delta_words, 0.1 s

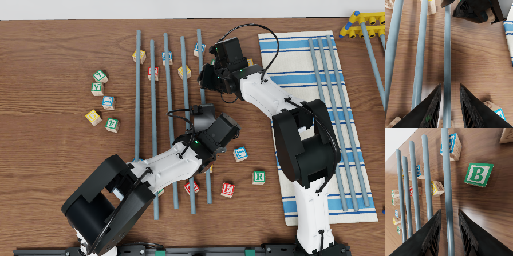R 34 876 485, -46 79 40, 87 49 3, 31. L 39 871 315, 8 81 58, 99 -13 4, 31. Camera 925, 0 94 35, 100 0 0

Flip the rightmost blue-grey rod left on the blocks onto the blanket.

R left 3 down 7 away 4 cw 1 open 1 L left 5 down 6 away 8 tipaway 0 open 1
